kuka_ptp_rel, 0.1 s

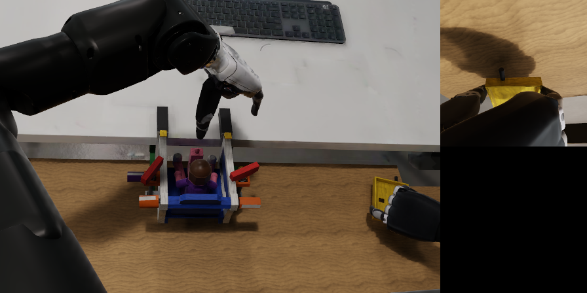R joints -30 -52 68 17 -80 3 -18, 437 -267 -77, 49 -12 -86, 22 98 -1, 67, tips -22 75 170, -24 155 176, -27 102 120, -46 104 116, -64 103 111. L joints -78 41 -69 0 6 -2 -45, 446 95 161, -17 2 -99, 59 -80 -12, 88, tips -7 68 167, -8 168 174, 7 99 121, 26 105 118, 44 109 116. Camera 8 192 713, 57 -13 -81, -2 -99 14

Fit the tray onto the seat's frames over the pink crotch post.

R: PTP_REL {A1 -0.46, A2 -0.66, A3 0.12, A4 -2.41, A5 -0.46, A6 -0.36, A7 0.36}
R: GRIP(22.1)
L: PTP_REL {A1 -0.12, A2 -1.24, A3 -0.53, A4 1.54, A5 0.71, A6 -1.45, A7 -0.16}
L: GRIP(93.0)
